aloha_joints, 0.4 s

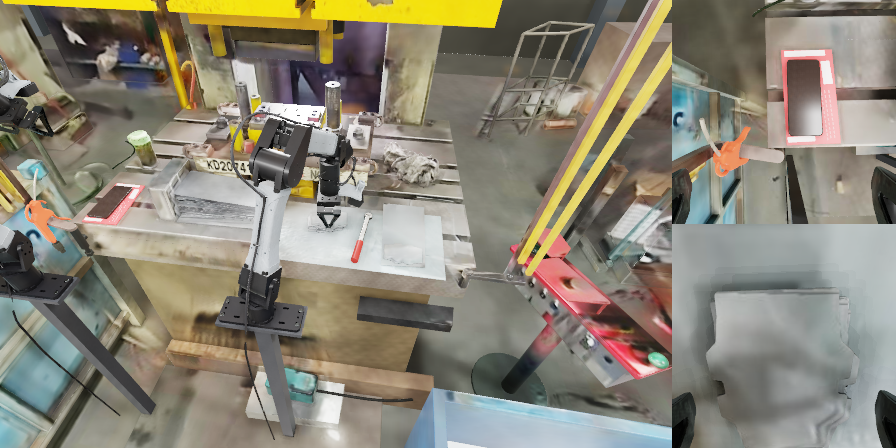R joints -17 115 84 -59 0 65, 355 -422 44, 0 1 -100, -99 -13 0, 98. L joints 13 78 98 -85 6 12, 274 354 300, 43 -1 -90, -1 -100 1, 98. Camera -450 -548 770, 72 9 -69, 14 -99 1
[0.221, 1.361, 1.708, -1.483, 0.103, 0.204, 1.00, -0.303, 2.011, 1.467, -1.031, -0.002, 1.138, 1.00]

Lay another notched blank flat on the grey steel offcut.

[0.221, 1.361, 1.708, -1.483, 0.103, 0.204, 1.00, -0.302, 2.021, 1.454, -1.003, -0.004, 1.092, 1.00]
